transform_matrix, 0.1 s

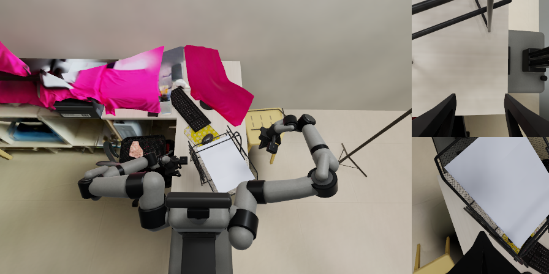R 339 -285 389, -23 38 -90, 27 91 31, 0. L 300 127 146, -10 -49 -87, -99 -2 13, 49. Camera -143 -11 1314, 50 -1 -87, 1 -100 1
right matrix: -0.934 0.271 -0.231 0.339 0.171 0.910 0.378 -0.285 0.313 0.313 -0.897 0.389; gripper: 0.000
left matrix: 0.082 -0.992 -0.099 0.300 -0.871 -0.023 -0.490 0.127 0.484 0.126 -0.866 0.146; gripper: 0.049

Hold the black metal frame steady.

right matrix: -0.884 0.376 -0.277 0.319 0.232 0.868 0.438 -0.288 0.406 0.323 -0.855 0.385
left matrix: 0.117 -0.989 -0.087 0.295 -0.822 -0.047 -0.567 0.115 0.557 0.138 -0.819 0.128
